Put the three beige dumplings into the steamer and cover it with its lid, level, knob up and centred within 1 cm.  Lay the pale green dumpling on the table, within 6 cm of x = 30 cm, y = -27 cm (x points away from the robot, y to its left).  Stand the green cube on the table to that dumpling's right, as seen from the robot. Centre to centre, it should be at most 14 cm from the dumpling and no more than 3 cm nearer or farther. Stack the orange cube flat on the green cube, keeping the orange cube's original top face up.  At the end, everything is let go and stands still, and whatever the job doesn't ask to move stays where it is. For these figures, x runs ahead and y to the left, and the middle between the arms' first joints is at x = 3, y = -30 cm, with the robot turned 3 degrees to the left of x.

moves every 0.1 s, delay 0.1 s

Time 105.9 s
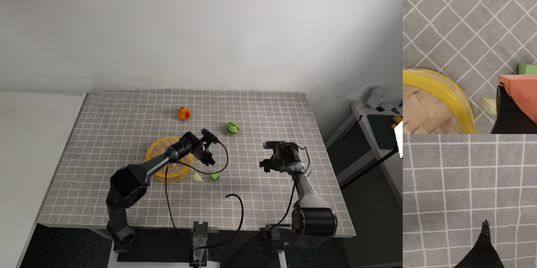C556 R584724356511599512599489496054 L511723368526593525570499429028

L531547479501504500500
L516550489
L506539498
L502528502
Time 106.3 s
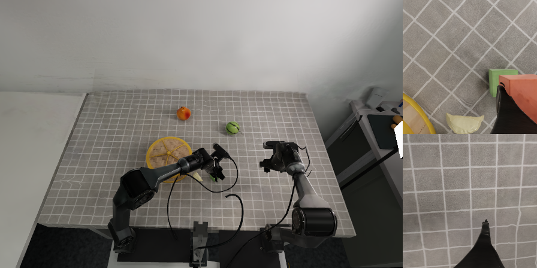C556 R584724356511599512599489496054 L520736360528593524566499425028

L502520502
L501516502
L501513501
L500512501
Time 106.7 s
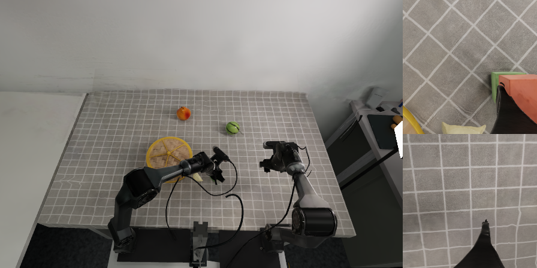C556 R584724356511599512599489496054 L521741360529593524566499425028

L500509501
L500508501
L499507501
L499506501
